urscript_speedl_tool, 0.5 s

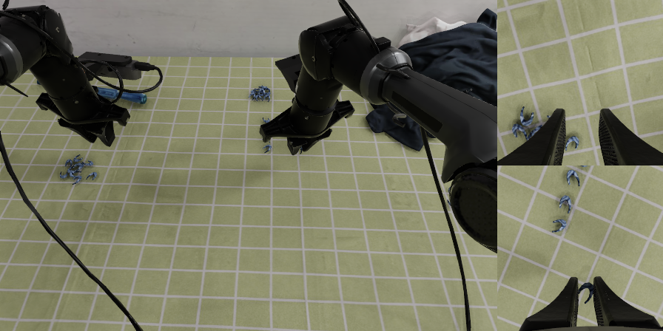R 77 470 484, -9 96 27, 93 -1 37, 13. L -249 466 504, 6 98 21, 96 0 -28, 23. Camera 525, -1 73 68, 100 1 0

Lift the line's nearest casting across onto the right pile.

speedl(in_tool([-0.074, 0.105, -0.030, 0.00, -0.14, 0.06]), a=5) # right
rq_move(255) # right
speedl(in_tool([0.050, 0.133, 0.007, -0.04, 0.11, 0.11]), a=5) # left
rq_move(194) # left
